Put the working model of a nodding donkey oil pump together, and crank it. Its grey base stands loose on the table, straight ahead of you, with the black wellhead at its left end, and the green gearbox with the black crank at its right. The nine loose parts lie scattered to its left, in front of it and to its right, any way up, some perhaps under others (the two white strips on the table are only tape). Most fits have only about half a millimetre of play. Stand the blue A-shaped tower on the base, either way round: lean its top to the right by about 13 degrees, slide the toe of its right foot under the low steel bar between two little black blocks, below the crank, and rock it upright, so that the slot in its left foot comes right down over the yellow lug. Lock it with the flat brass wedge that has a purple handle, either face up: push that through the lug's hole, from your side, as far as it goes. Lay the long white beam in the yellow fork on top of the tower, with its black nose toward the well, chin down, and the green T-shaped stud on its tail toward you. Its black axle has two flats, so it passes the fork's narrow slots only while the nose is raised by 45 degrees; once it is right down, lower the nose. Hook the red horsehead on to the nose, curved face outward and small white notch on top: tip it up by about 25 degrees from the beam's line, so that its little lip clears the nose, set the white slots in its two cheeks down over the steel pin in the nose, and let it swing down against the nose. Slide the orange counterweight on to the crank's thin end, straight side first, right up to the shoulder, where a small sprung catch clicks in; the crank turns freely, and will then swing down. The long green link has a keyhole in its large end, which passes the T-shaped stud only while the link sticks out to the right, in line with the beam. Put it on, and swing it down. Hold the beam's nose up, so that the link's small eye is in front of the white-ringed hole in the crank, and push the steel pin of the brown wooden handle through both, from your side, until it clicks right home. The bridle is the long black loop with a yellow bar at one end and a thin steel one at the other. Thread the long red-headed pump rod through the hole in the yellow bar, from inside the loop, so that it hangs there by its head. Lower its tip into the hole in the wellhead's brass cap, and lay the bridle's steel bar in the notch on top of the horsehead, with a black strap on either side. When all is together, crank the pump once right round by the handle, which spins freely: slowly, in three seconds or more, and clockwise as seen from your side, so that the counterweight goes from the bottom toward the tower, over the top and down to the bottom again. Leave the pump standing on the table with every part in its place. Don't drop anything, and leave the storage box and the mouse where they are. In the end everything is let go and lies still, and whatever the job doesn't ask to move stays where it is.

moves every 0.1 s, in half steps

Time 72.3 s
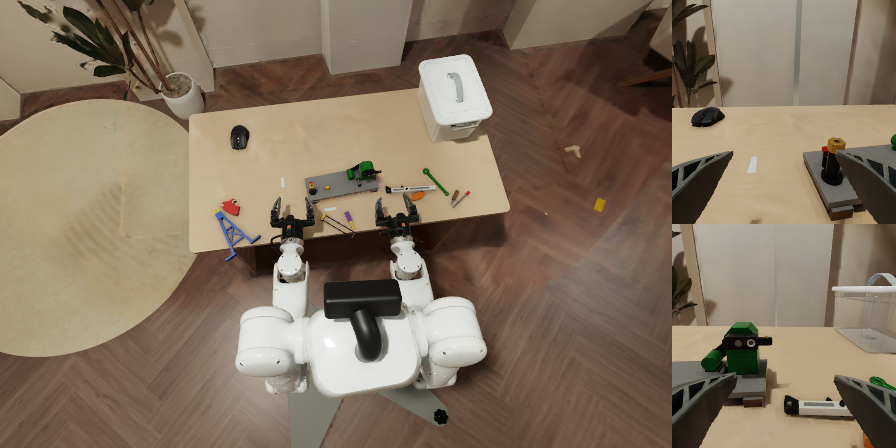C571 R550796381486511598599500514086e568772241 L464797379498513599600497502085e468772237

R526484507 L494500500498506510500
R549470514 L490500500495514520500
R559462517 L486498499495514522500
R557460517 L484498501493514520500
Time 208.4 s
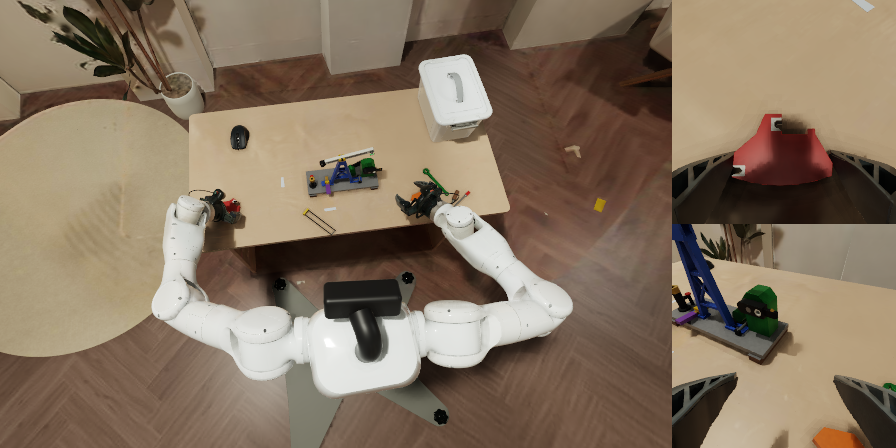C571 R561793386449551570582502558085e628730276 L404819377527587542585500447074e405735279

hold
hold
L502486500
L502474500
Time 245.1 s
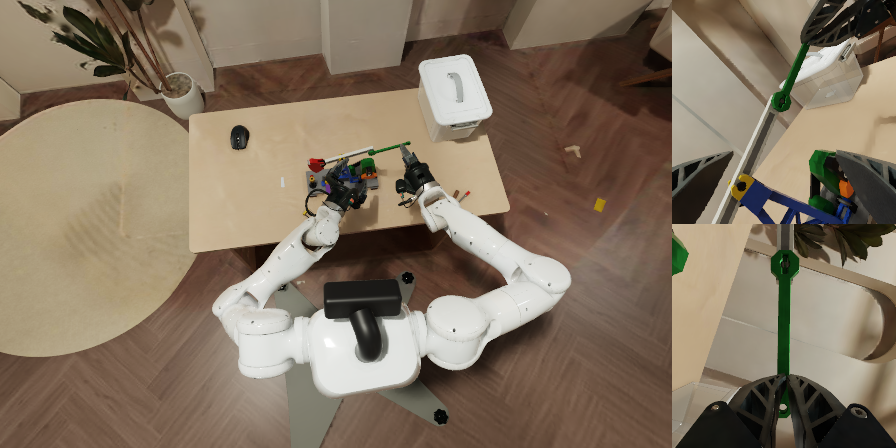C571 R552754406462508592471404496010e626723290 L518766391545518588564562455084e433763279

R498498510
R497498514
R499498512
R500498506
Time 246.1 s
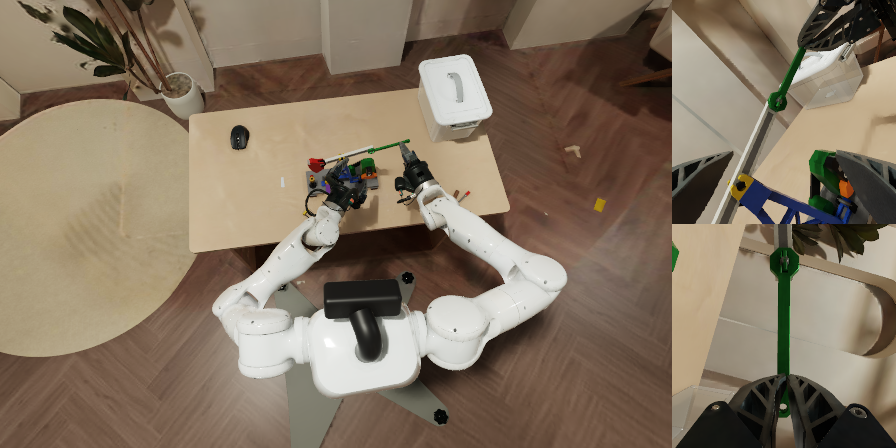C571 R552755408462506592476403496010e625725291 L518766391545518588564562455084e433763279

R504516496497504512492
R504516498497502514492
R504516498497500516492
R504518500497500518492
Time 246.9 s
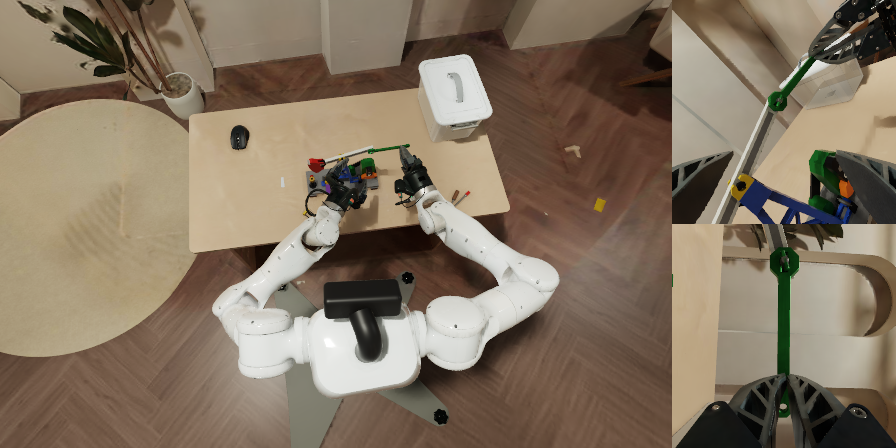C571 R553760408462500593497400499010e623729291 L518766391545518588564562455084e433763279

R502516498497500514492
R500518500497502516492
R500518500497502516492
R500520498497500516492
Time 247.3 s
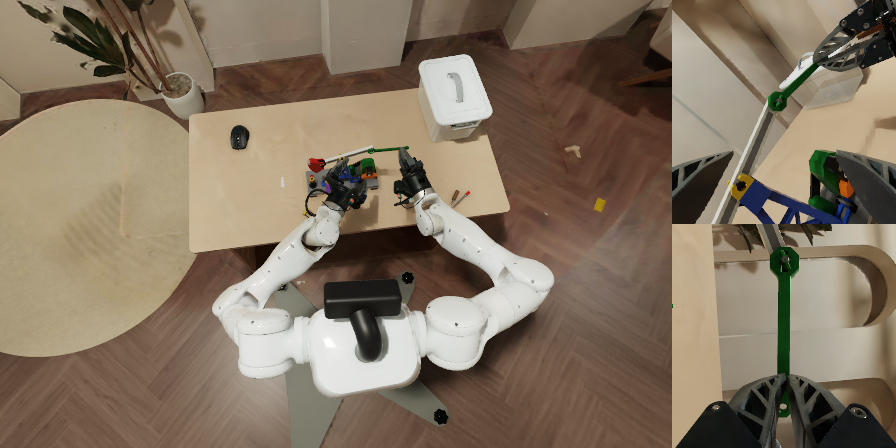C571 R553762408463497593508400500010e621732291 L518766391545518588564562455084e433763279

R500516498497500514492
R500518498495500516492
R498518498495500516492
R498518498497500516492
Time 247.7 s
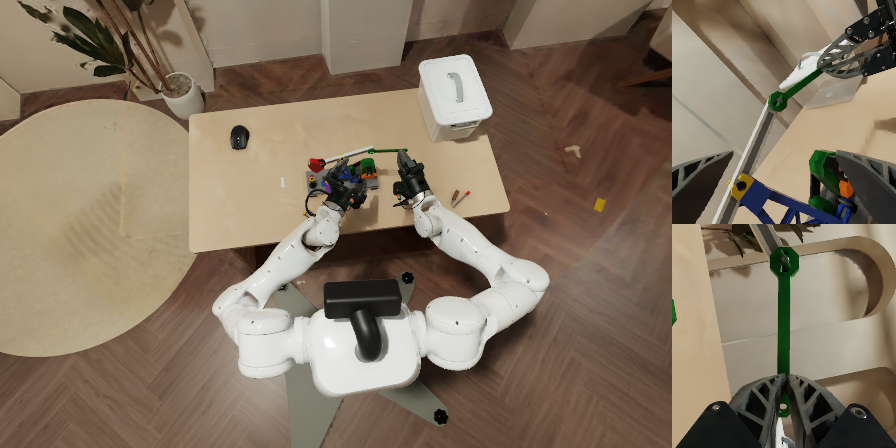C571 R553765408463494593521402503010e620735291 L518766391545518588564562455084e433763279

R498516498497500514492
R498518498497500516492
R496518496497500516492
R498518496497500516492
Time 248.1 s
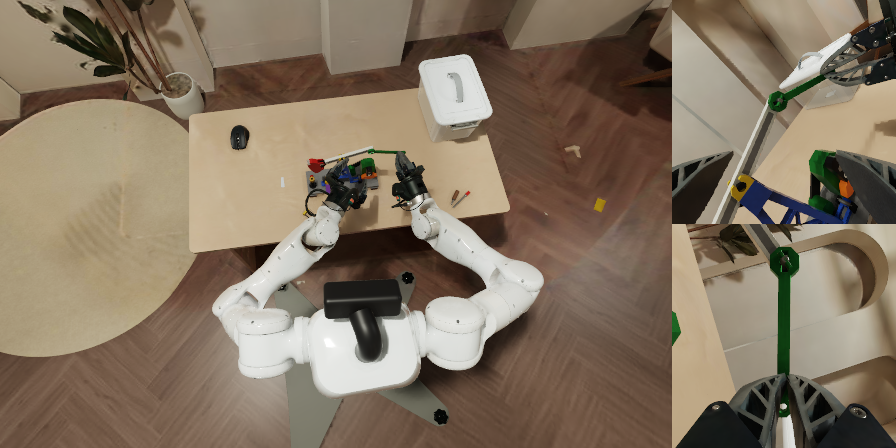C571 R552768407464491593532405504009e618738291 L518766391545518588564562455084e433763279

R498516498497500516492
R496516498497502516492
R496516496497502516492
R494518496497500516492
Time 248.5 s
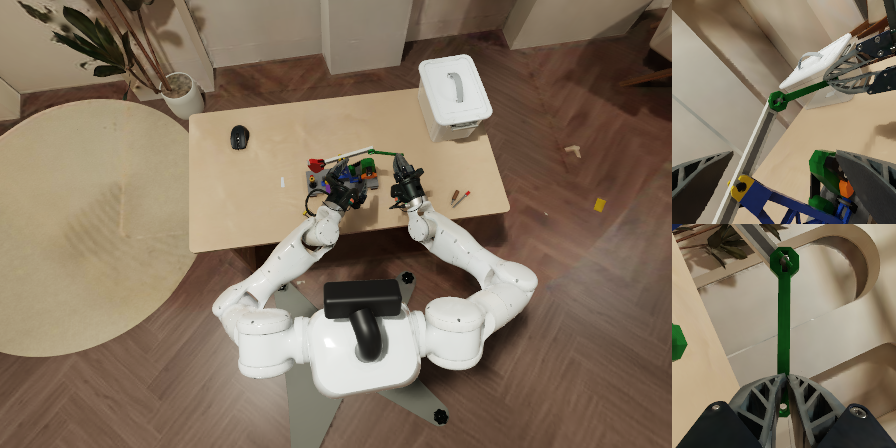C571 R551770407465489593543410505009e616741291 L518766391545518588564562455084e433763279

R496516498497500514492
R496516496495500514492
R494516496495500516492
R494516496497500518492e484524491
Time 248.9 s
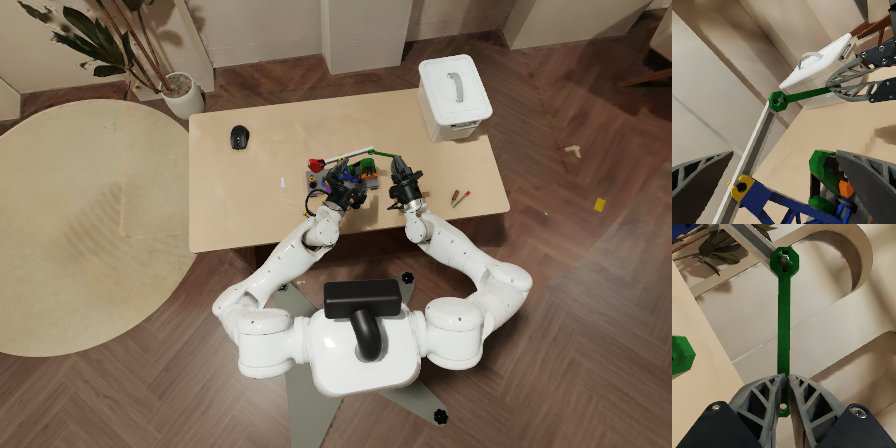C571 R550773406466487593553415507009e614744291 L518766391545518588564562455084e433763279

R494516496497500516492e484524491
R496514496497500514492
R494514496497500516492
R494516498497502518492
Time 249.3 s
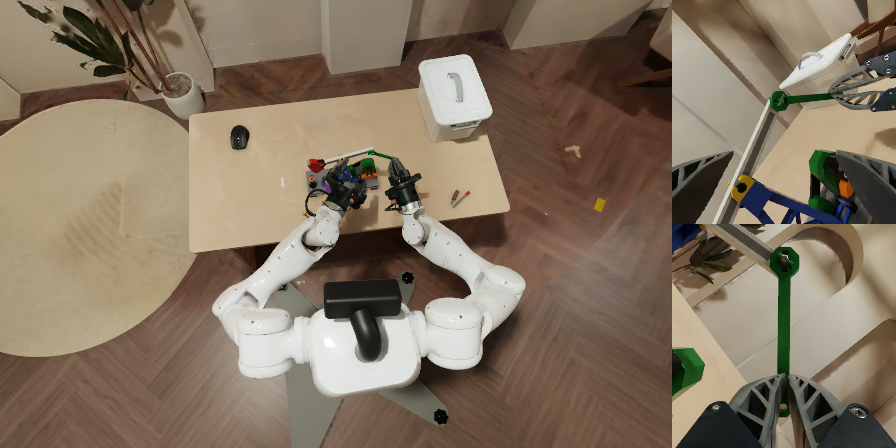C571 R548775406468484593562422508009e611748290 L518766391545518588564562455084e433763279

R494514498497502516492
R492514498497500514492
R492514496497500516492
R492514496497500518492
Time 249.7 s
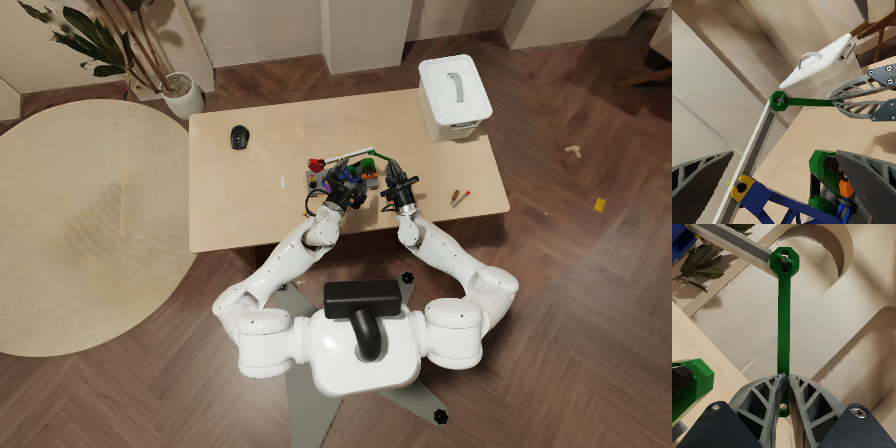C571 R546777406470482594569429509009e608751290 L518766391545518588564562455084e433763279

R492512498497500514492
R492512498497500514492
R492512498497500516492
R490512496497500518492
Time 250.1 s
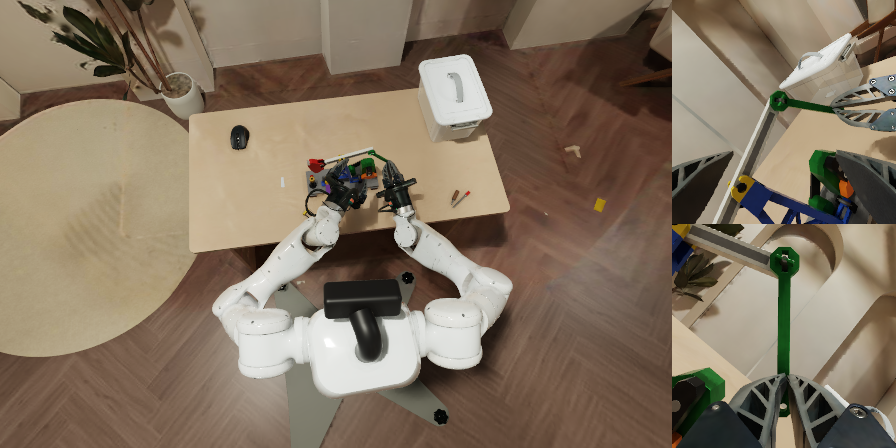C571 R544779405472480594578438510009e605754290 L518766391545518588564562455084e433763279

R492512498497502514492
R492512498497502514492
R490512498497500516492
R490512496495500518492
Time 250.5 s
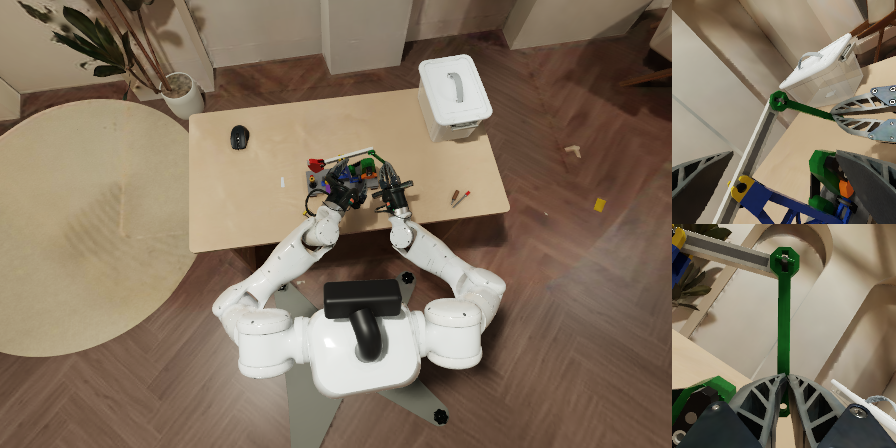C571 R542780405474478594584446511009e602756290 L518766391545518588564562455084e433763279

R490510496495500516492
R490508498497500514492
R490510498497500516492
R488510497497500518492
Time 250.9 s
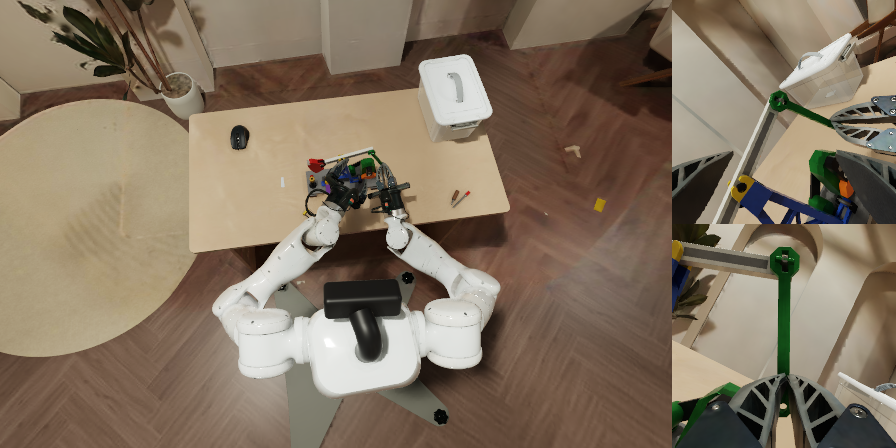C571 R540782405477477595590458512009e598758290 L518766391545518588564562455084e433763279

R490510498497500514492
R490508498497500514492
R488508495497500516492
R486508495497500518492
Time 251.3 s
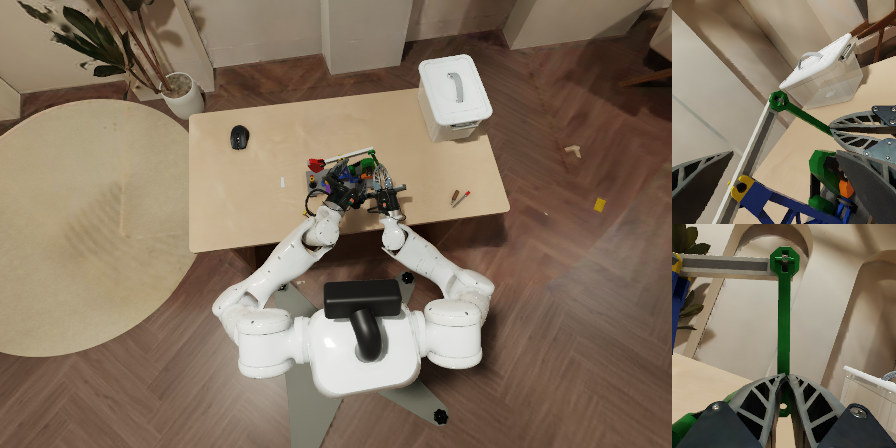C571 R538782404479476595594467513009e595760290 L518766391545518588564562455084e433763279

R490508498497502516492
R490506498497502514492
R488506495497500516492
R488506495497500518492
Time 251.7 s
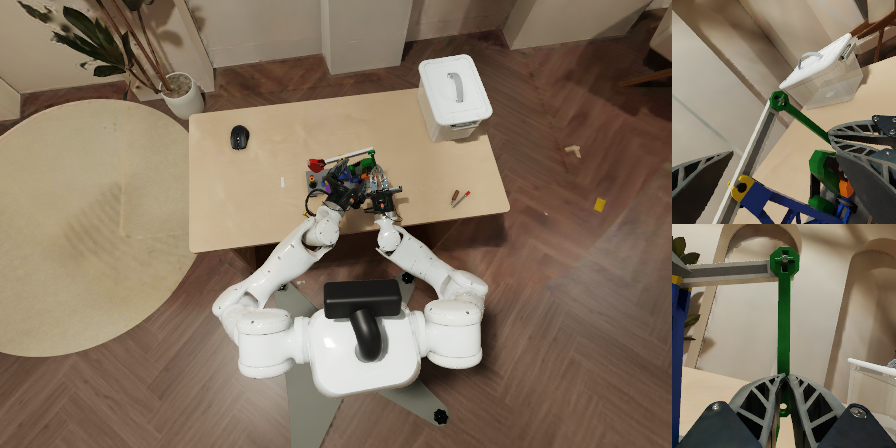C571 R535783404482476595597480513009e592762290 L518766391545518588564562455084e433763279

R490506498497500514492
R488506497497500514492
R488506497497500516492e478514489
R486504497497500518492e476514489
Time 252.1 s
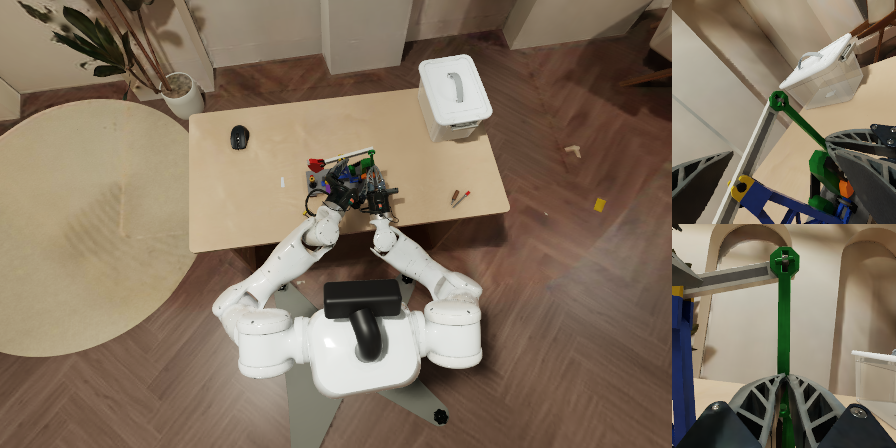C571 R532784404485475596599491513010e588764289 L518766391545518588564562455084e433763279

R488506495497500516492
R494504498498500508492
R500504498
hold
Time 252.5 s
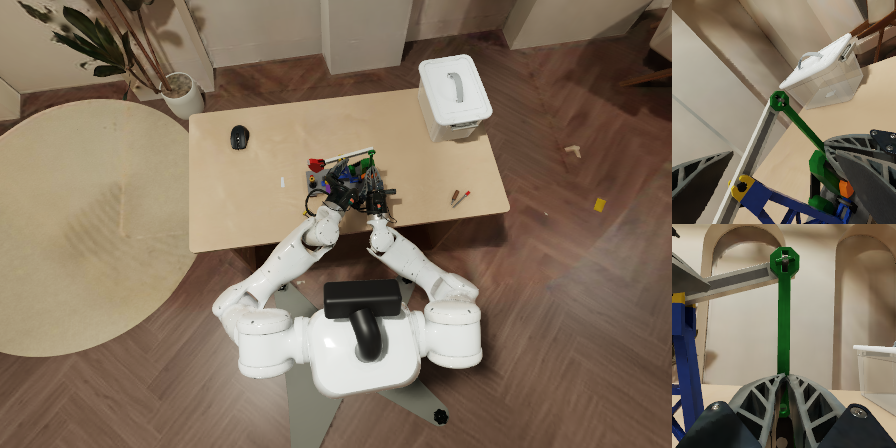C571 R531784404486475596599496513010e586765288 L518766391545518588564562455084e433763279

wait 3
R500502498500500500514
R500502500500500500512
R500502500500500500509
hold
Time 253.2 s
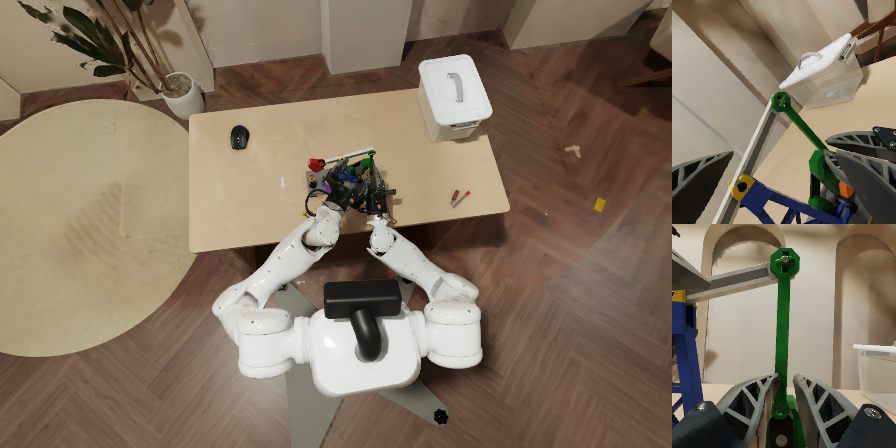C571 R531784403486475596599496513020e586765288 L518766391545518588564562455084e433763279

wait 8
R503506470
R509514442
R508518450
R518516463497492488500
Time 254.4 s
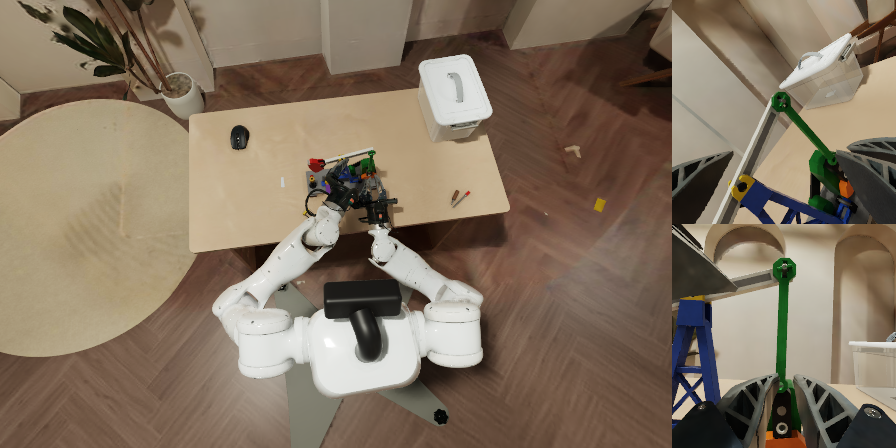C571 R532787395485476596599495514020e591765283 L518766391545518588564562455084e433763279

R532514463497486476500
R543518474496484468500
R535512490496482468500
R538506498496482468500
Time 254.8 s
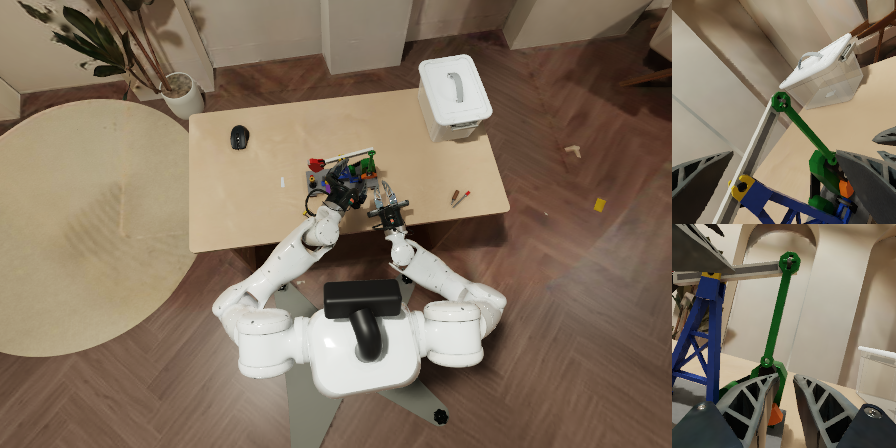C571 R539790391471482594594477525020e602760281 L518766391545518588564562455084e433763279

R540506500496482466500
R540506500496482466500
R540506500496482466500
R540506500496482468500
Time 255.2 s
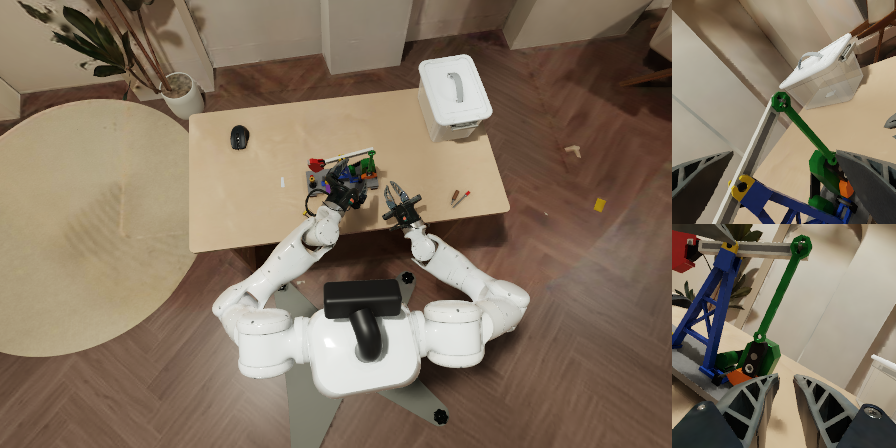C571 R548792391454497589580454540020e614749281 L518766391545518588564562455084e433763279

R540506502496482468500
R538506502496482466500
R540504500496482466500e528462495
R540506500496482466500e526464495
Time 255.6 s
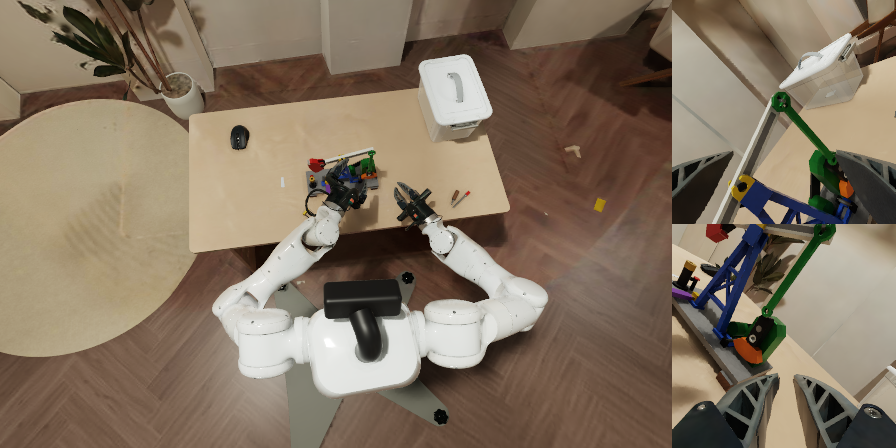C571 R554794390444511582563441551020e621741281 L518766391545518588564562455084e433763279

R544504502498484468500
R544504504498484468500
R544508502496484466500
R546506502496482466500
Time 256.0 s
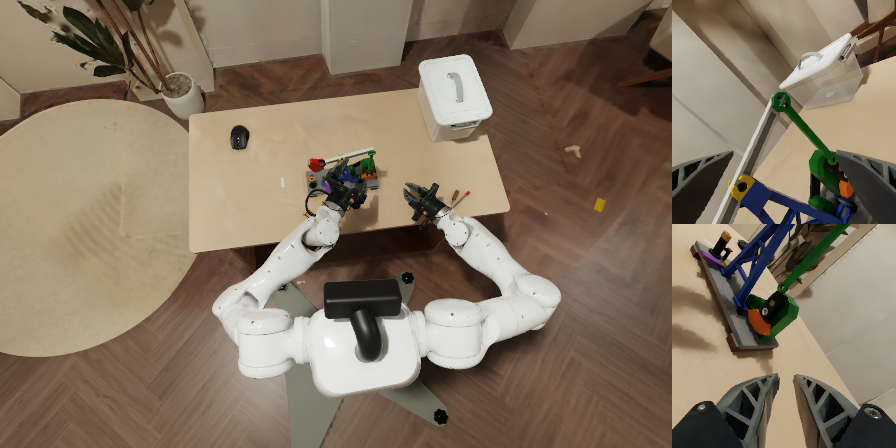C571 R561796390438527574540430559020e625734281 L518766391545518588564562455084e433763279

R546506502496482466500
R546506504498484466500
R544506504498484468500
R544508502496484468500
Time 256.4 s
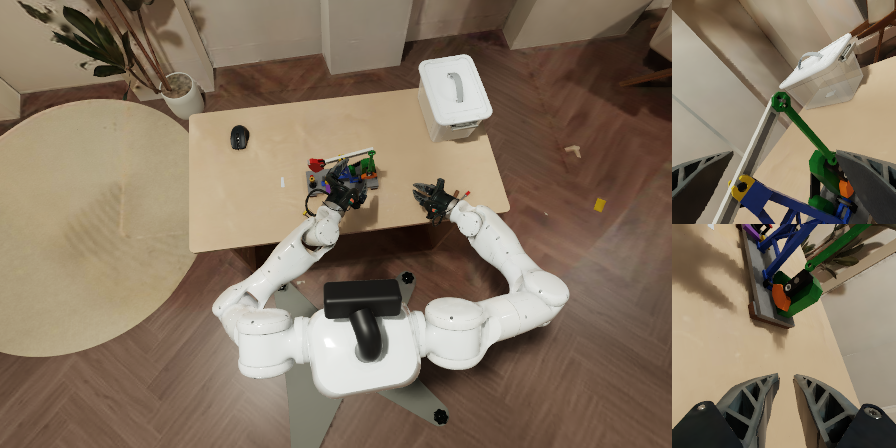C571 R570798390437545564514425565020e627729282 L518766391545518588564562455084e433763279

R546506502496482466500
R544504502496482466500
R546504504498484468500
R544504502498484468500
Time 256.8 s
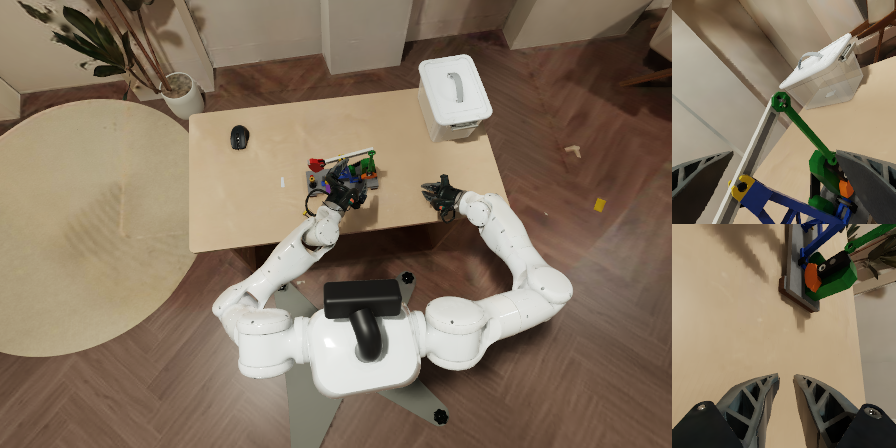C571 R579801389444563553483429568020e627726285 L518766391545518588564562455084e433763279

R544506502496484466500
R544504504496482468500
R540506504496482468500
R540506504496484468500
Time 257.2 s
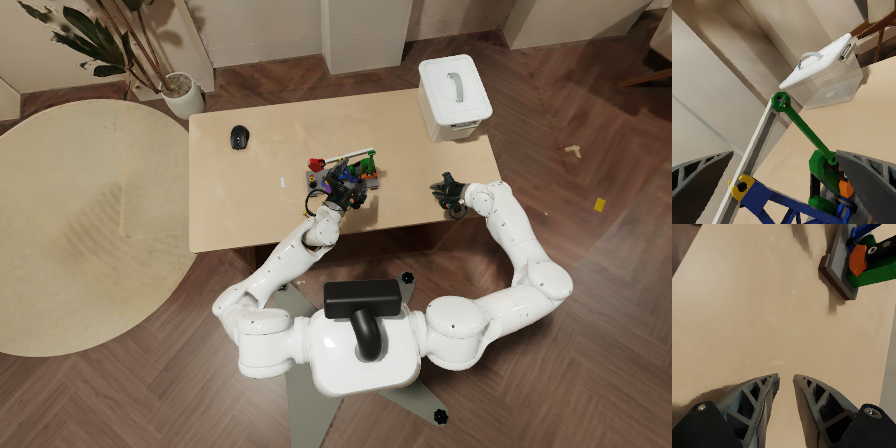C571 R587803389453577544460437567020e626724288 L518766391545518588564562455084e433763279

R538504502498482468500
R540506502498482468500
R538508502496482468500
R538506502496482468500
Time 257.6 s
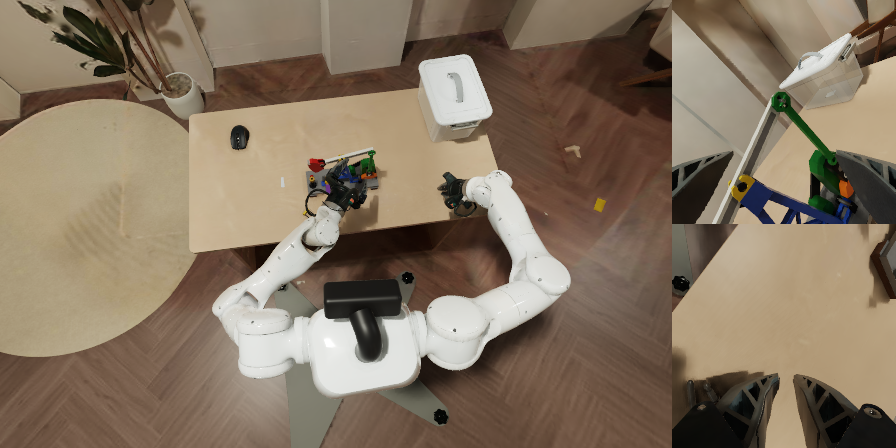C571 R596805389470589535435454561020e625723291 L518766391545518588564562455084e433763279

R538504502495482470500
R540506502496482468500
R540508502496482468500
R520504501497490482500
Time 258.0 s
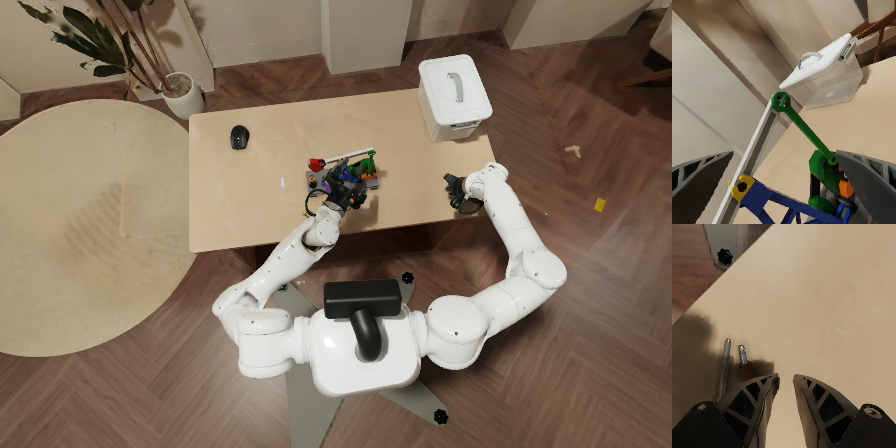C571 R604806389486595529420472553020e623723295 L518766391545518588564562455084e433763279

R518502501499492484500
R524504501497490480500
R520504501497488482500
R512500503498494490500
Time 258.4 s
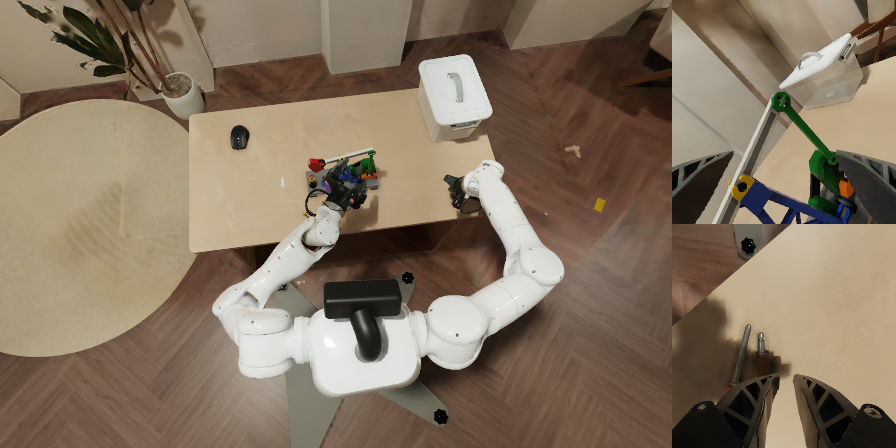C571 R608807389495596527414482548020e622723296 L518766391545518588564562455084e433763279

R512500501498496492500
R512502501498494490500
R514504501499494488500
R516502499499494488500
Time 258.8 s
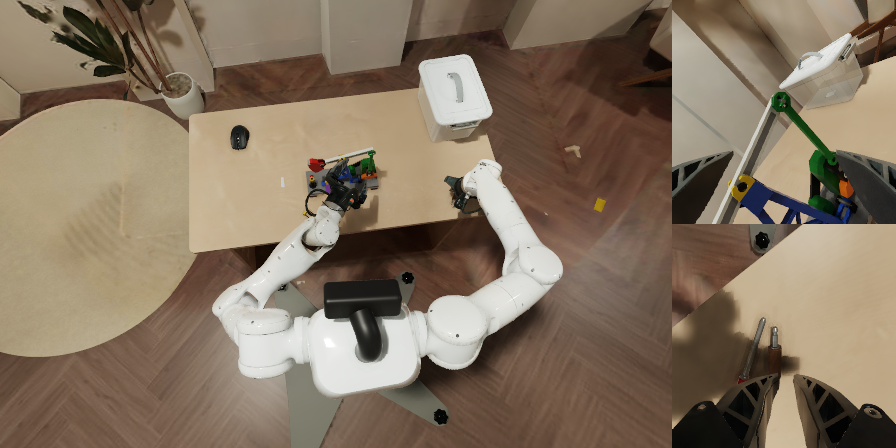C571 R611808388502597526411490545020e622723297 L518766391545518588564562455084e433763279

R514502501499492488500
R510500500498494490500
hold
hold
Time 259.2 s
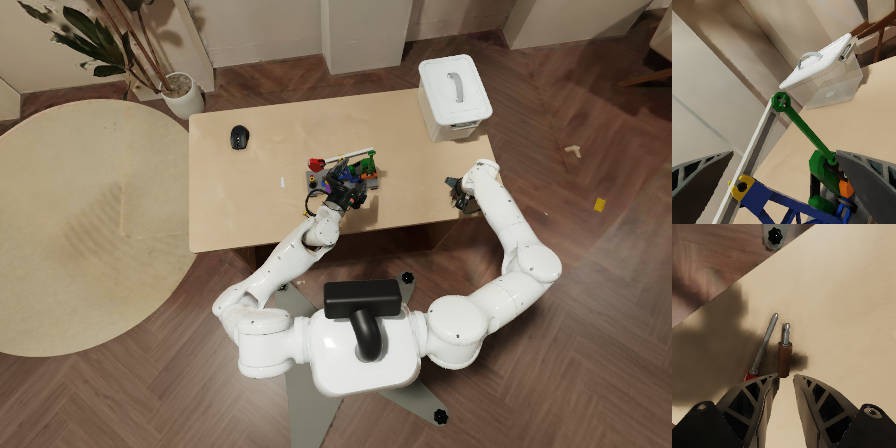C571 R613808388507597525409495542020e621723298 L518766391545518588564562455084e433763279

hold
hold
R502526508502506500500
R503548516502510500500
R504552508500510500500
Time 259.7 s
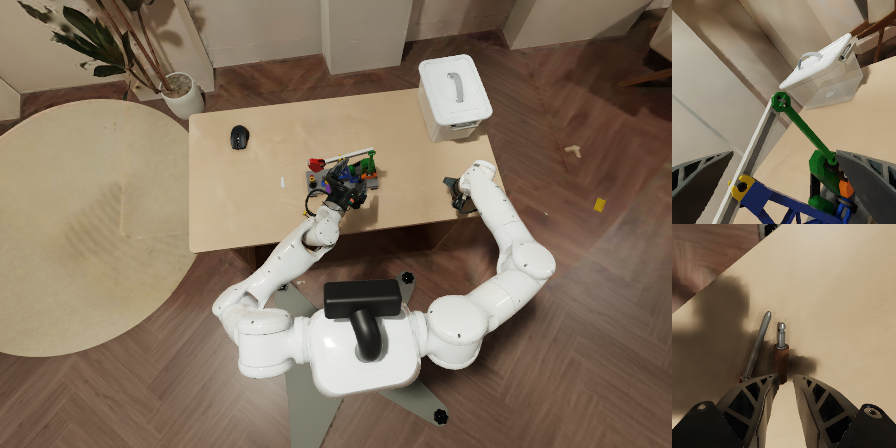C571 R613812391507596526411494545020e619725300 L518766391545518588564562455084e433763279

R506538506
R506532506
R504522502
R504510498
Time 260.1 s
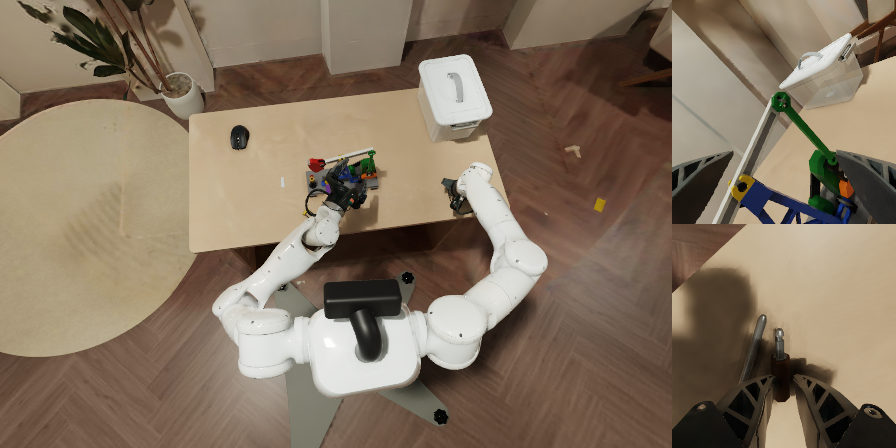C571 R613818392508596526412494547020e616728302 L518766391545518588564562455084e433763279

R504502498
R502502498500500500480
R502502498500500500480
R502502498498500500488
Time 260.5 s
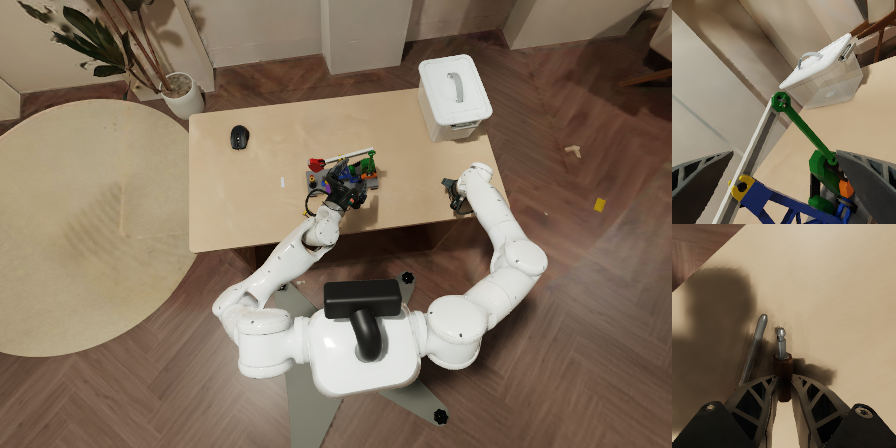C571 R614818392508596526412494547013e616728302 L518766391545518588564562455084e433763279

R502502498498500500488
R502502498500502500488
hold
hold
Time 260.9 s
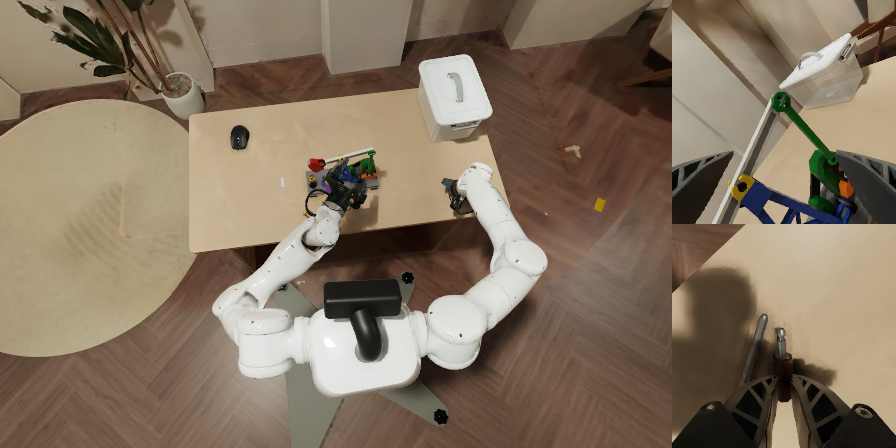C571 R614818392508596526412494547013e616728302 L518766391545518588564562455084e433763279

R500488498
R500476498
R500466502
R498462506
